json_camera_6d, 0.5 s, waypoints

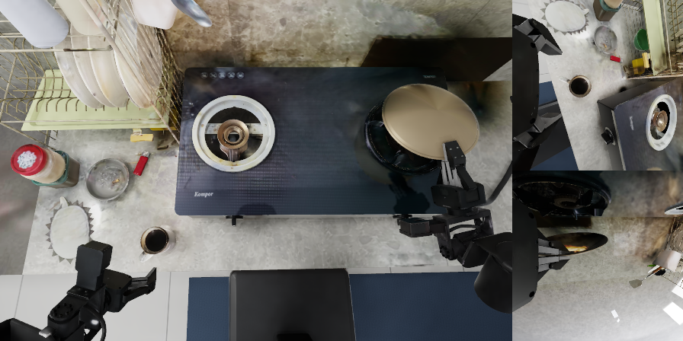R 402 -45 579, -20 -98 -4, 6 3 -100, 4. L -282 213 642, 12 -23 97, 97 23 -7, 107. Camera 826, 0 -28 -96
{"right": {"position": [0.402, -0.045, 0.579], "rotation": [-0.977, 0.205, -0.055, 0.063, 0.032, -0.998], "gripper": 0.004}, "left": {"position": [-0.282, 0.213, 0.642], "rotation": [0.206, -0.947, -0.248, 0.971, 0.228, -0.066], "gripper": 0.107}}

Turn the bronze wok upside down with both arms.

{"right": {"position": [0.402, -0.032, 0.624], "rotation": [-0.976, 0.209, -0.058, 0.029, -0.138, -0.990], "gripper": 0.001}, "left": {"position": [-0.282, 0.213, 0.642], "rotation": [0.207, -0.947, -0.247, 0.971, 0.230, -0.066], "gripper": 0.107}}
